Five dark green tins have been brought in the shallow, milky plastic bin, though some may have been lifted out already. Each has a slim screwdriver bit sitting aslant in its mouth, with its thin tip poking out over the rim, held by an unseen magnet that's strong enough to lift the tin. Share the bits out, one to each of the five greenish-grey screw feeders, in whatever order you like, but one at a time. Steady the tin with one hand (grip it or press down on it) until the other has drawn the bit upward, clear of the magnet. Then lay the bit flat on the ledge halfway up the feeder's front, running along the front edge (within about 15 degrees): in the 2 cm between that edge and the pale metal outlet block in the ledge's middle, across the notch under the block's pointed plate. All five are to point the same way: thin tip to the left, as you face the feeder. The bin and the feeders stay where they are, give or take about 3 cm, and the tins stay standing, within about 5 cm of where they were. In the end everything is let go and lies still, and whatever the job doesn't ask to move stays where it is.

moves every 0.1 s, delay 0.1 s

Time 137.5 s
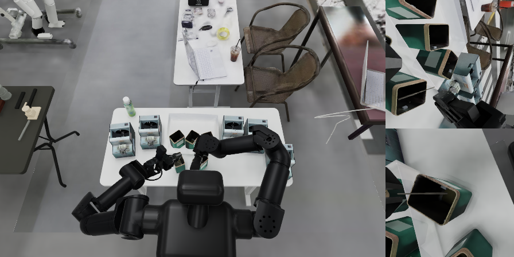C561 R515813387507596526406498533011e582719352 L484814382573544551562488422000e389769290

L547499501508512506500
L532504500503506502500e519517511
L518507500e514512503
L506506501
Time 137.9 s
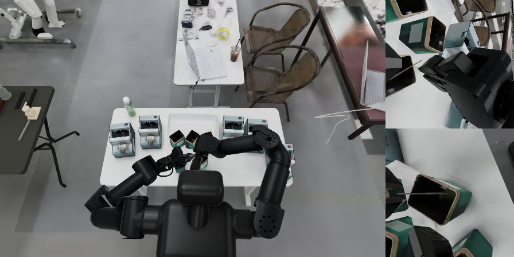C561 R515813387507596526406498533011e582719352 L500815382578545544549500413000e396776299

L501503499
hold
hold
R500503501 L499503501
R500506501 L499507503
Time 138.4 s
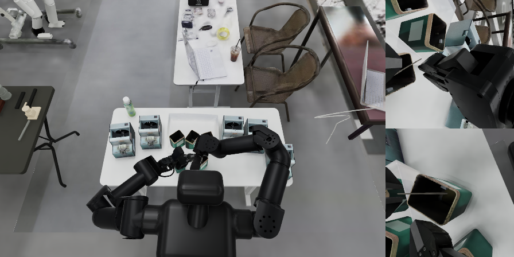C561 R515813387507596526406498533011e582719352 L501816382578545544549500413000e398777299

R501513502500499500500 L500513502
R501518504 L501516501
R502520504 L500515500
R502520504 L500512498
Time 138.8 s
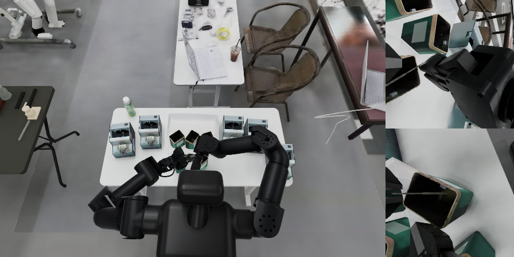C561 R516818389507596527405497533011e581721352 L501820383578545544549500413000e399778299

R501516502 L500506498
R501511501e500512499 L501503498
R499505500e501509499 L500503498
R500502499 L500503498
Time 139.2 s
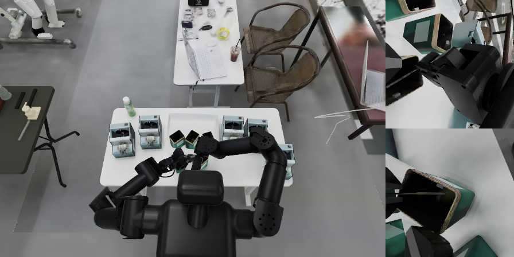C561 R516823390507596527405498532011e580725352 L501822383578545544549500413000e400779298

R499500500500500500488 L500503498
R500500501500500500488 L500503498
R500500500500499500495 L500503498
L500503499
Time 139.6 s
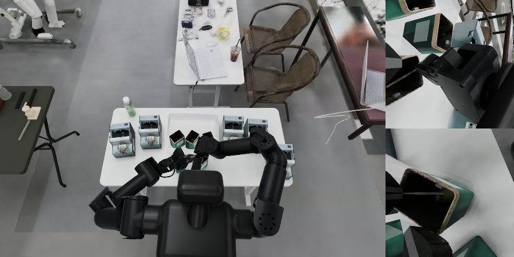C561 R516824390507596526405498532003e581726352 L501822383578545544549500413000e400779298

R500494500 L500503499
R500489500 L499503499
R501474500 L499503499
R502462501 L499503499
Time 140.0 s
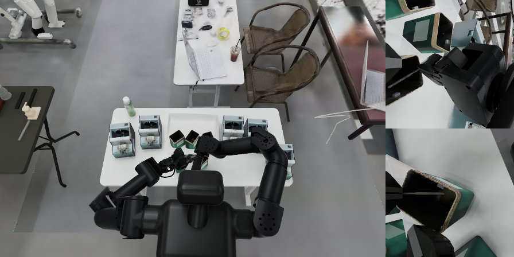C561 R517821389507596526405498532003e582724352 L502822383578545544549500413000e400779298

R522469507500490494498 L499498499
R542482511500481489498e523480492 L498492499
R553496513500476485498e520485492 L491485502500508503500
R550502512499474484498 L485479507501515504500
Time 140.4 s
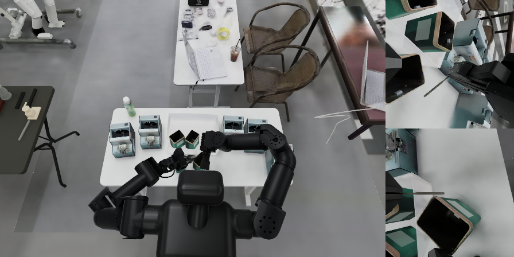C561 R527812391512596527401509512003e588716350 L501821381579547541547499411000e399777300

R547505511499473483498 L474479516501521506500
R547505512499473483498 L469483518500525508500
R546506510498472483498 L469485521502522508500
R545505510499472483498 L475485519502518506500
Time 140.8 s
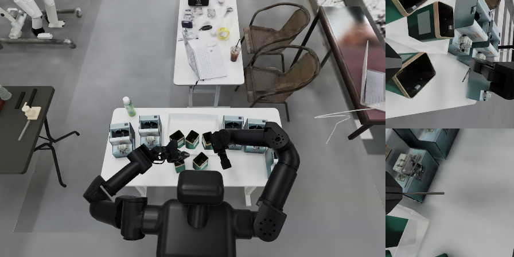C561 R546814395522592531409531472003e590711348 L491817384583555513516499401000e395770309

R545505509499473483498 L482489514502511503500
R545506508498473483498e507497497 L488490512502505501500
R545506507498472483498e510499496 L495493506
R544508506498473484498 L499494504
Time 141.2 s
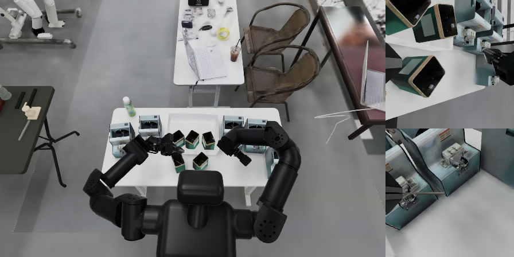C561 R564816399529586541439550438003e590708347 L484814388581558501501500400000e395766315

R545509505498472483498 L501495502
R546510506498472483498 L501496502
R542514504497479487498 L501496502
R538516504498486490498 L501496502
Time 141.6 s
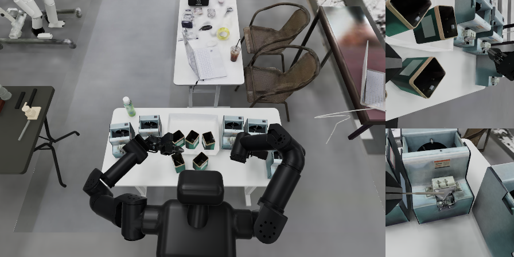C561 R581820403529581551481557420003e594707346 L484814388581559501501500400000e395766316

R524514504499493495498 L501496501
R514513502 L501497501
R505507502 L500498501
R503503500
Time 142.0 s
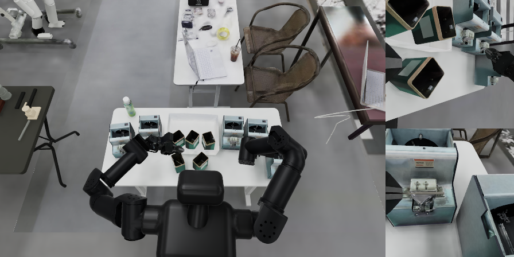C561 R590825404530580553492557418003e595709345 L484813389581558501501501400000e395766316

hold
hold
R501504500
R501508501
R502514502
